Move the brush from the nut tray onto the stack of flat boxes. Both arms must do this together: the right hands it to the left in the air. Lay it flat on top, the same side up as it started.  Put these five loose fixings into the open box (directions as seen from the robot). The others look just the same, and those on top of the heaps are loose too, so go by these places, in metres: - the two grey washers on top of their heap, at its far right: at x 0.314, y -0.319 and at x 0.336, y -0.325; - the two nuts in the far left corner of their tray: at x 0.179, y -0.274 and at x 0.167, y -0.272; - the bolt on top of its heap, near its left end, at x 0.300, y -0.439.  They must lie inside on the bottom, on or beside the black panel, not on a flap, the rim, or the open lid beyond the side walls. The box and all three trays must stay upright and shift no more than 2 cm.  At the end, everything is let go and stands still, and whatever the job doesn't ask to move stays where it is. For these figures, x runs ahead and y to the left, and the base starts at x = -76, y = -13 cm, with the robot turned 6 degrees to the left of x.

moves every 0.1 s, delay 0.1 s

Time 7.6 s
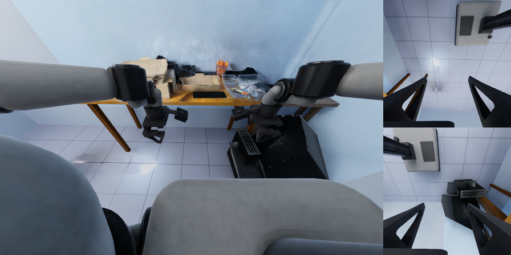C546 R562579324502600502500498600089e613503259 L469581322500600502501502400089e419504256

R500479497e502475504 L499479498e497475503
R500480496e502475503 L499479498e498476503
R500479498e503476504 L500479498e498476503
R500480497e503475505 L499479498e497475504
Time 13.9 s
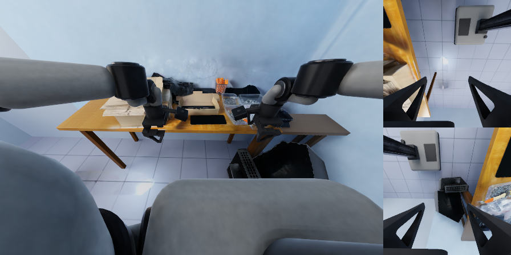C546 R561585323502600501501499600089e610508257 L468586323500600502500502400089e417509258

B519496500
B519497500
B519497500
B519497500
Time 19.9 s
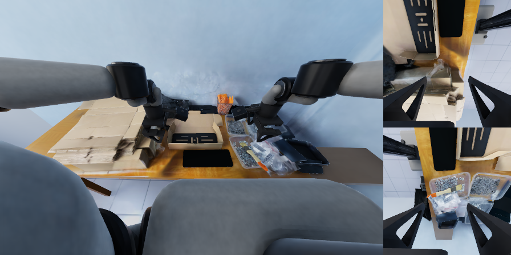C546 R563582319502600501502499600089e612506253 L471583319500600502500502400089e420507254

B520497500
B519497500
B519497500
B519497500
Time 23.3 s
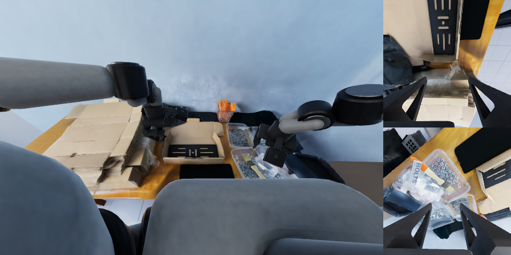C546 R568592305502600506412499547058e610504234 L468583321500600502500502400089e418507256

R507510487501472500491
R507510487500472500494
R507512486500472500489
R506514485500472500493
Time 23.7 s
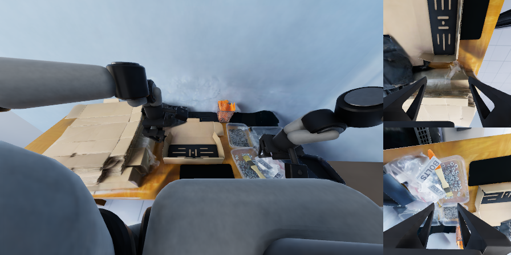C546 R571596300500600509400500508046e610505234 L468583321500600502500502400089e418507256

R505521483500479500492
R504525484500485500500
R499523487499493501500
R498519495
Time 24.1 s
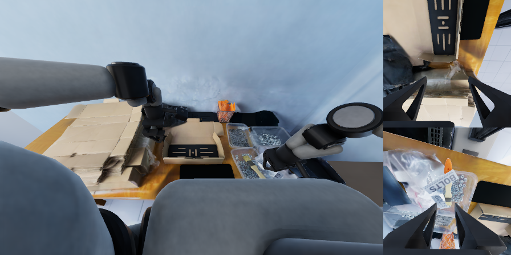C546 R574605294500600509402502481037e610506235 L468583321500600502500502400089e418507256

R498510498e497498507
R498504498e497496504
R500494508
R498494509
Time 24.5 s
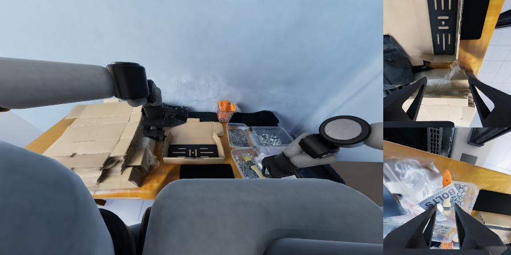C546 R574610292500600507402501480037e610506236 L468583321500600502500502400089e418507256

R498498501
R498498501
R499499501
hold
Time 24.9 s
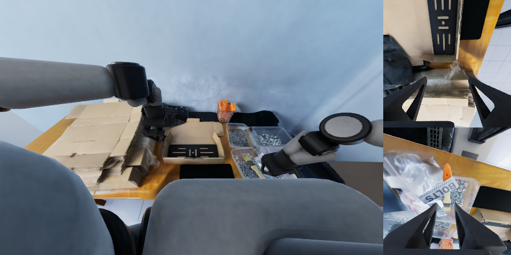C546 R574609293499600508402501480037e610506237 L468583321500600502500502400089e418507256

hold
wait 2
R499507501
R498515501
R498522500499498500500
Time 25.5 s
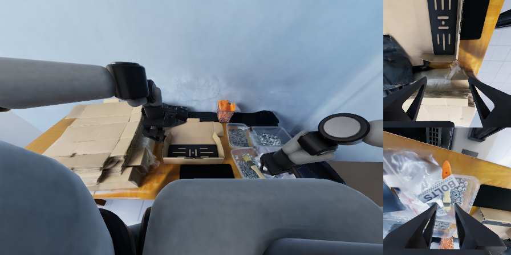C546 R573610294499600509402501481037e610506238 L468583321500600502500502400089e418507256

R498525498
R498520498
R498515497
R499512498
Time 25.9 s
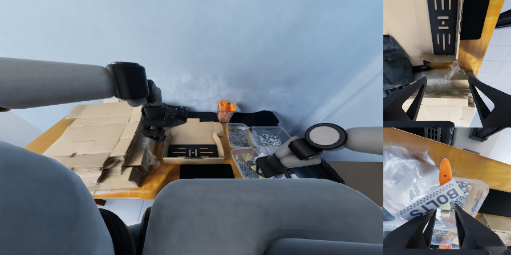C546 R573618295499600509402501479037e611508245 L468583321500600502500502400089e418507256

R500512499
R499508497
R499504497
R500501497
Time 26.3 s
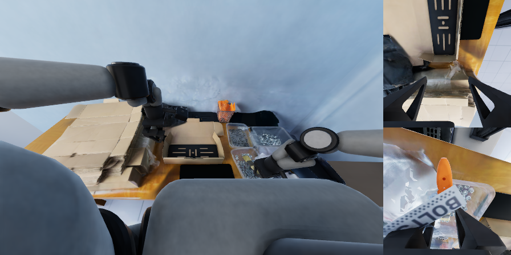C546 R573622295499600509402501479037e611509248 L468583321500600502500502400089e418507256

R500501498
R500501498
R500501498
hold
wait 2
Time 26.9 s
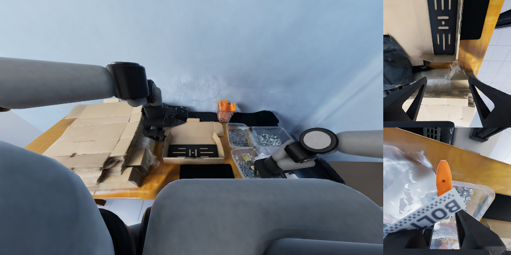C546 R573622295499600508402500479037e611509248 L468583321500600502500502400089e418507256

R500499500500500500463
R500499500500500501463
R500499500500500500478
R501499500500500500483
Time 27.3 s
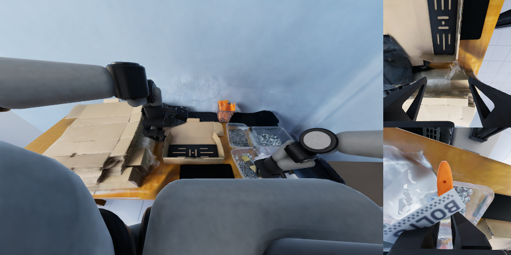C546 R572622295498600508402500479018e611509248 L468583321500600502500502400089e418507256

R501499500500500500483
R501499500500500500483
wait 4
R500494500504500501490 L504496506499504497500
R499489501508500502490 L507492513497509494500
R493481500516501504490 L511488520495516490488
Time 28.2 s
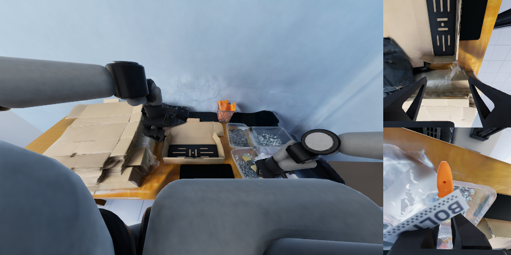C546 R573622294498599511402500478018e611509245 L469582322502600501496501400089e418507256

R486475504523501506490 L514488522493521487488
R472476504515499505490 L514490521492523485486
R462480506505497502490 L513491519491524484494e502509523
R448478514502492500490 L513491518491524484489e504513529
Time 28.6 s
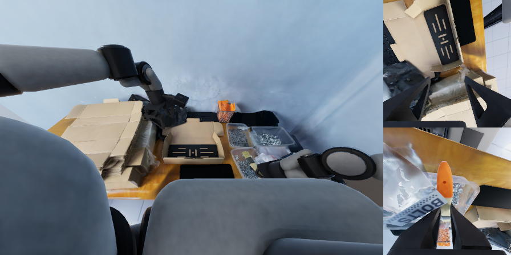C546 R567615294492595531402499478018e610508233 L475577331519597489466496406072e417510262

R442477517501490500490 L514488520492524484493
R441474523500488500490 L516488521492524484488
R443474522499487500490 L517491520491524484493
R445474524499486500490 L516493518493518488491
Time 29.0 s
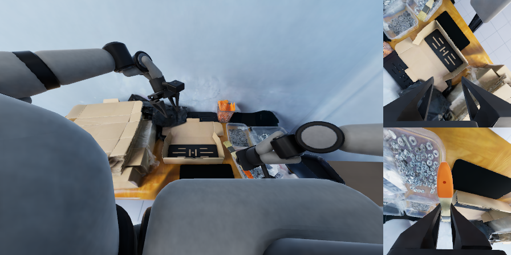C546 R545605304488594532406500466018e609507249 L479572340533589469436497423057e420516275

R446475523499486500490 L515494515495512492495e528491528
R448475526500487499490e472490552 L509495507498506497500
R447475524500486499490e467489548 L505488506503503499500
R446471527501486499490 L503490503503501499500
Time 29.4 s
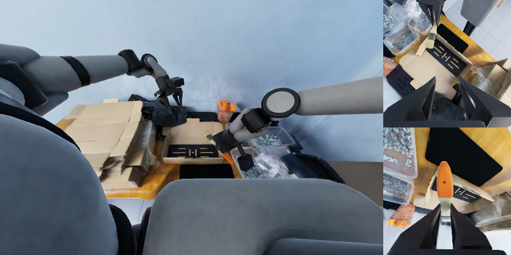C546 R525596315483595528414499450018e602506270 L483572344537583458426499433050e427518285

R445470527501487500490 L500498500
R451476521500490499490 Le506489500
R456478518500492499490 L501498500e508488500
R468483513500495499490 L500496503
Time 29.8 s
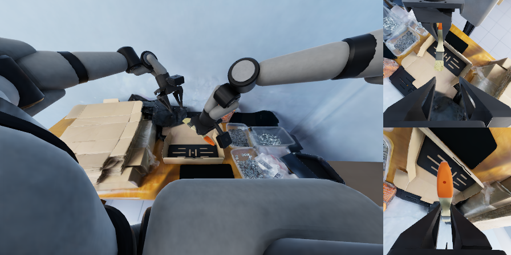C546 R505586326479594525422499437018e589504285 L482571344536583458425499434050e428516284

R478488509500497499490 L503495502
R490494502
R497496501
R499497499
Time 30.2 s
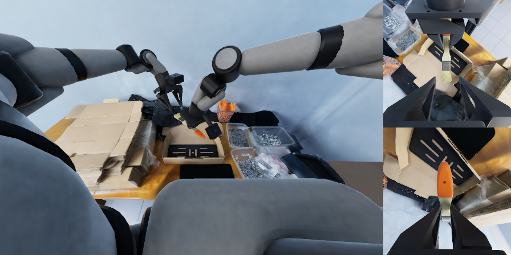C546 R498582329478595524424499435018e582504290 L483570345537584459425500434050e429515284

R499497499
R499497499
R500497499
R499497499
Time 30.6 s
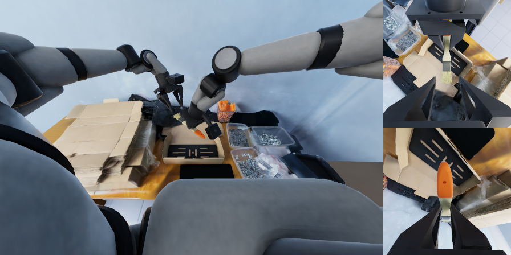C546 R497582329478595524424499435018e582504290 L483570344537584459425500434050e429515284

R499497499
hold
hold
hold
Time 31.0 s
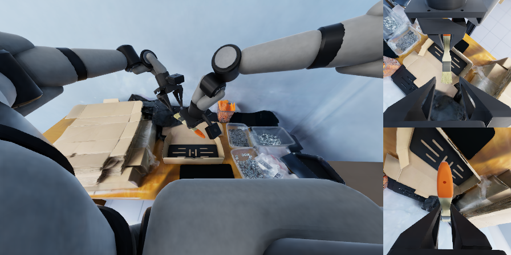C546 R497582329479595524424500435018e582504290 L483570344537584459425500434050e429515284

hold
L503505497
L506511495
L508518491499501501500
L509522489
L508519491
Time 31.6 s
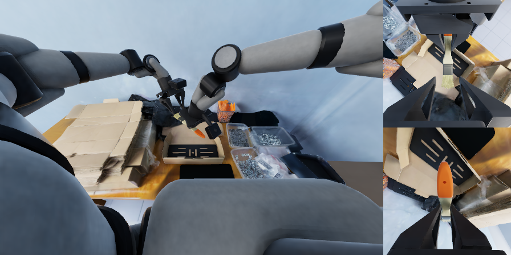C546 R497582329479595524424500435018e582504290 L485574343537584460425501434050e429515284

L505515492e504496501
L503511495e505494500
L504506496
L504499501
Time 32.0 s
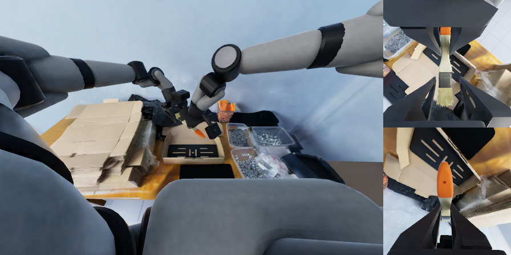C546 R497582329479595524424500435018e582504290 L488582339536583457425499434050e430515285

hold
hold
hold
L500499500500500500460
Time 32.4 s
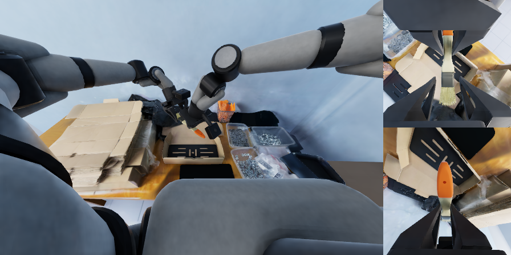C546 R497582329479595524424500435018e582504290 L488582339536583458425500434050e430515285

L499499500500500500460
L499500500500500500464
L499500500500500500476
L499499500500500501476
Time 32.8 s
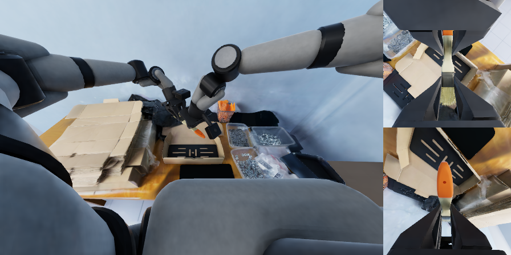C546 R497582329479595524424500435018e582504290 L488582339536583458425500434025e430515285

L499499500500500501476
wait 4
R500499500500500500519
R500499500500500500519
R500499500500500500517
L501498500
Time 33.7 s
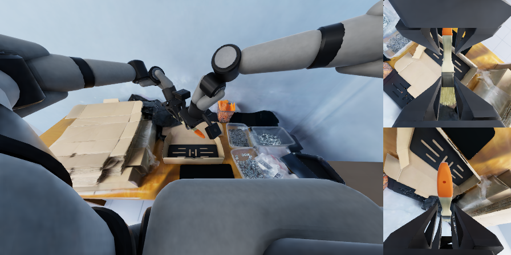C546 R497582329479595524424500435034e582503290 L488582340535584459425499434025e430515285

L501498499
L501499499
hold
R502491498 L495498507
R505482496 L489497513
R515478494 L479496519
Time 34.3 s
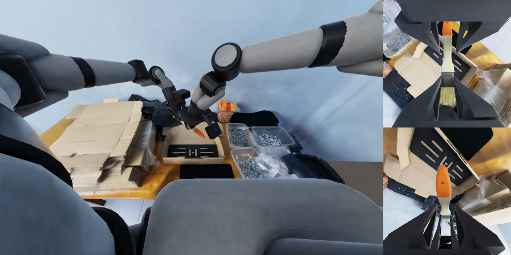C546 R497580328479595524425499434035e582503289 L487581341535584459425499434025e430515285

R525482492500502500500 L473498519
R540499492497507501500 L461500509500495499490
R550513494496510501500 L453501498500491499490
R559524494494514501495 L441500490500485500490e482487471
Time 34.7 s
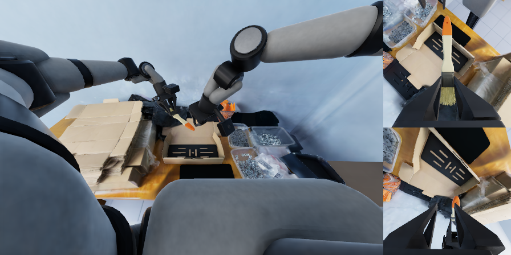C546 R509575326480595525421500438035e589499280 L475580347537584461427500431025e429517285

R560526494493517502495 L435502486499480500490e481485466
R561526493492519502494 L433500486501477500490
R561525493492520501500 L435494489503475500490
R559528493493520501500 L435495487502474500490
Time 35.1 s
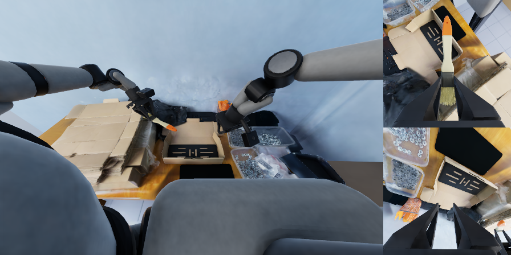C546 R533585324485597520409495459029e601502268 L451582341547583471448499414025e422513273

R558531493493520502500 L435499484500473500490
R548540494493519502494 L435500485500473500490
R540546496493518501494 L434500485500472500490
R522551495494513501495 L434500485500473500490
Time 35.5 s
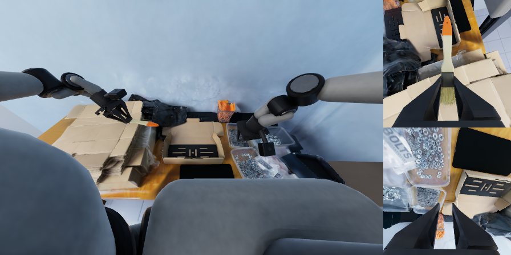C546 R554598322489598515401491485024e607505260 L427581336554584490481500402025e418510260

R511553495495510502500 L435503483500474500490
R503545496496506502500 L435503483500477500490
R500537495497503501500 L435502482499479500490
R498527498 L442507483499484500490
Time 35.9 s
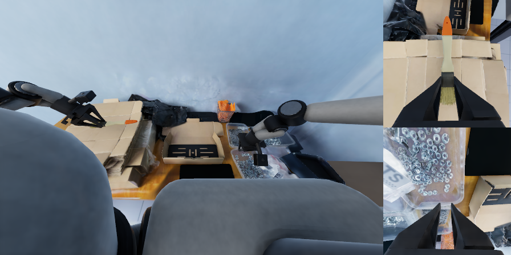C546 R559616321490599511400490499021e608512265 L401581331554584509516500401025e416511254

R498524497 L451509486500489500490
R499514497 L469520489499495500490
R499506497 L483527492
R499502499 L498523499
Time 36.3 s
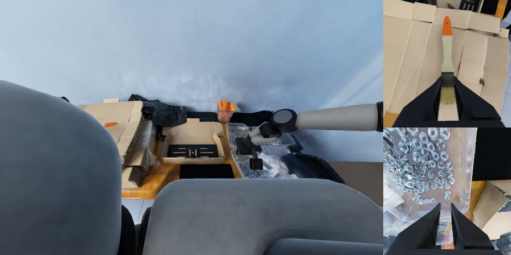C546 R559623321491599511400491499021e608516269 L382586325551584517531501405025e414515256

R499502499 L502515502
R500502498 L500508501
R500502498 L499506501
L500505501
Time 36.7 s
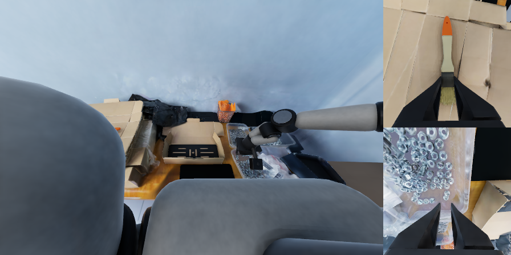C546 R559623321490599511401490499021e608516269 L382592325552584515529498404025e414518260

L500502502
hold
hold
hold
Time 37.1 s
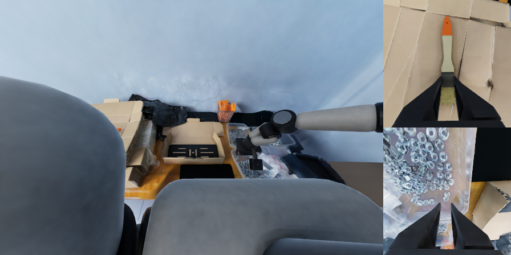C546 R559624320490599510401490499021e608516269 L382593325552584515530499404025e414519260

hold
R499504501 L500499501501500500523
R498509501 L500499501501500500523
R497509500 L500493500500500500521
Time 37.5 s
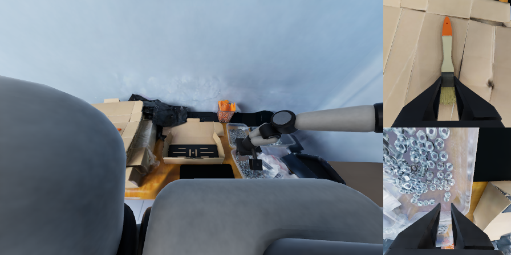C546 R559625321490599511401490499021e608517270 L382593325552584515529499404035e414519260

R497506499 L500487500
R499504500 L501477499499500504500
R500505500 L503470499498500507500
R499503500 L502463498497500512500
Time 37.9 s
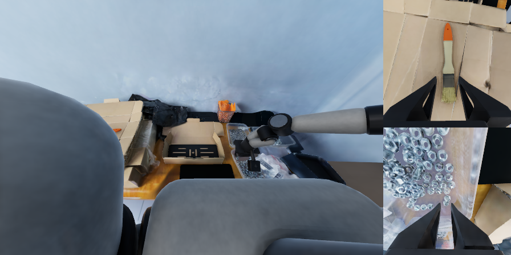C546 R558628321490599511401490499021e608519271 L384588326550585514529499404047e414516258

L501461498497499515500
L502466500499500511500
L500474500500500507500
L498490496498499503500
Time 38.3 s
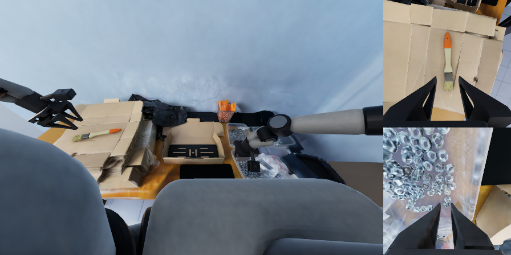C546 R558629321490599511401490499021e608519272 L386575327537592512528501404047e417507250

L498498494
L499500495
L499500495
L499500496
L499500495
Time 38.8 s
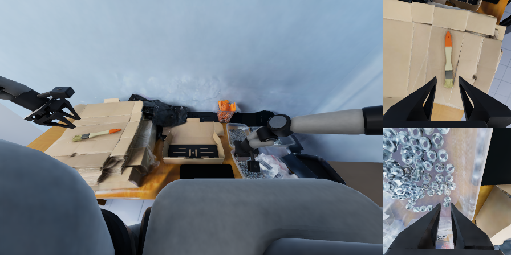C546 R558629321490599511401490499021e608519272 L385575327535593511529501404047e417506249

L499499497
L499498498
hold
hold
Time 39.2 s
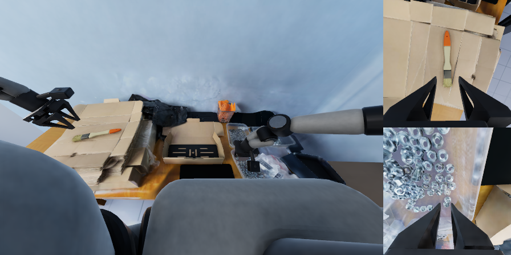C546 R558629321490599511401490499021e608519272 L385575326535593511529500404047e417506249

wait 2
R500498500
R500497500
R500498500500500500486
R501498500500500500486
R501498500500500500494
R501498500
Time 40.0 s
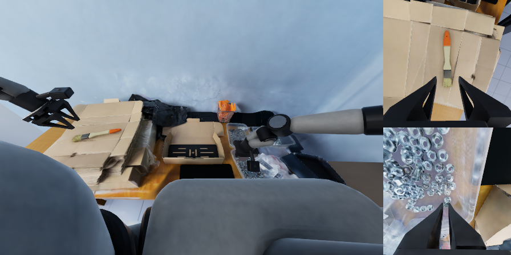C546 R558629321490599511401490499011e608519272 L385575326535593511529500404047e417506249

R501498500
R501498500
R501498500500500500504
R501498501
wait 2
R500496502
R500494503501500500500
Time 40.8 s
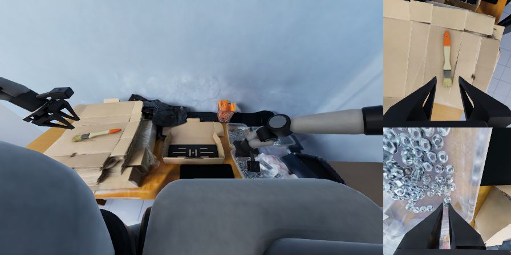C546 R558629320490599510401490499011e608519272 L385575326535593511529500404047e417506249

R500488506502500500500
R502482510504501499500
R500471507
R500464502
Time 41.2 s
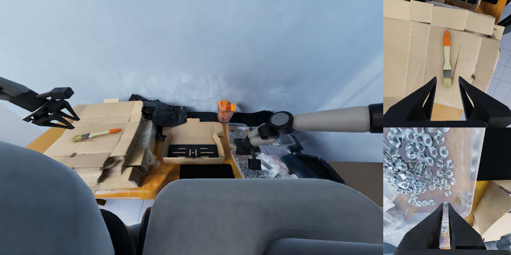C546 R558624322489599512401489499011e608517270 L385575326535593511529500404047e417506249

R491461503
R481461505500500499500
R460474506
R446487509
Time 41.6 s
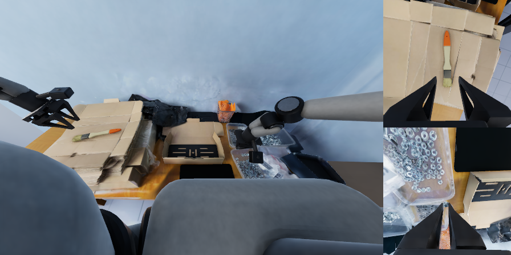C546 R553611323489599512401489500011e607512268 L385575326535593511529500404047e417506249

R435496507
R434498506498499499500
R445508504
R455517504
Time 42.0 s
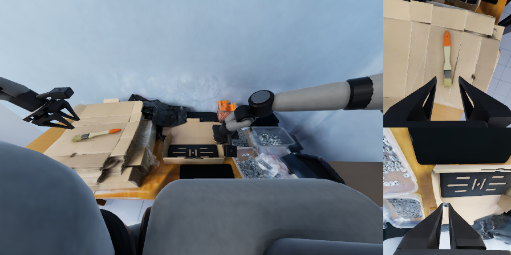C546 R528608327489599512401489499011e600515281 L385575326535593511529500404047e417506249

R478533502
R491542500
R499537499
R499527499
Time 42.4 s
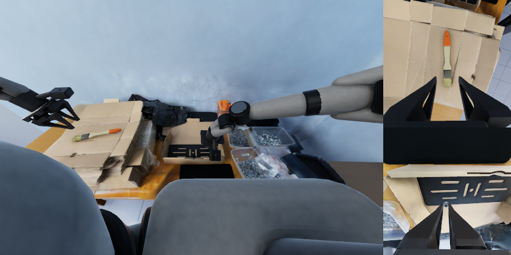C546 R519620327490599511400491499011e594523291 L385575326535593511529500404047e417506249

R498517500
R499513501
R500508500
R500504500
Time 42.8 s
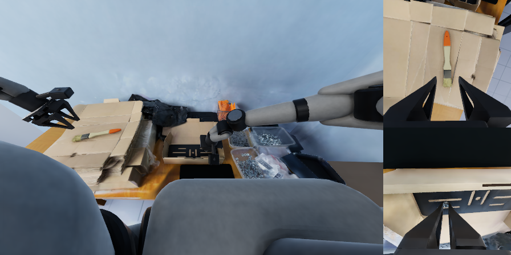C546 R519627327490599511400490499011e593528292 L385575326535593511529500404047e417506249

hold
hold
hold
hold
hold
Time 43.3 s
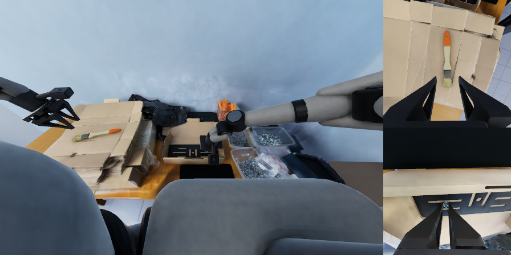C546 R519627327490599511400490499011e593528293 L385575326535593511529500404047e417506249

hold
R501499500499500500514
R500499500499500501509
R500499500499500501505
hold
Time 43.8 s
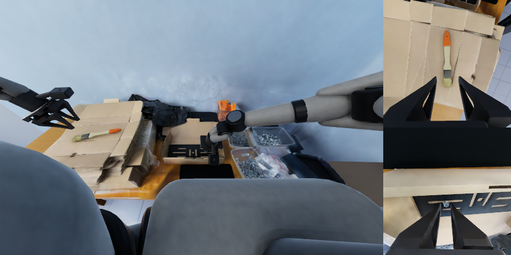C546 R519628328490599511400490499020e593528293 L385575326535593511529500404047e417506249

hold
hold
R500492501
R500484500
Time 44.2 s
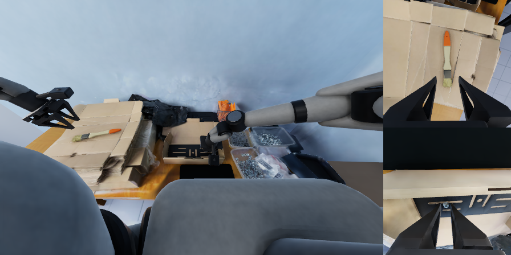C546 R519628327490599510401490499020e593528293 L385575326535593511529500404047e417506249

R501472501500499499500
R501462502500497499500
R510458501500496499500
R522460497499496499500
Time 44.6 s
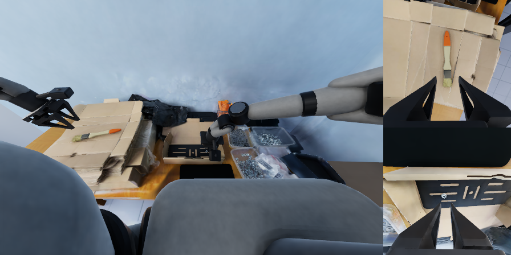C546 R519618327488599508401489496020e594523290 L385575326535593511529500404047e417506249

R541475492499495498500
R554488489499494498500
R562497485497493499500
R563498484497493499500
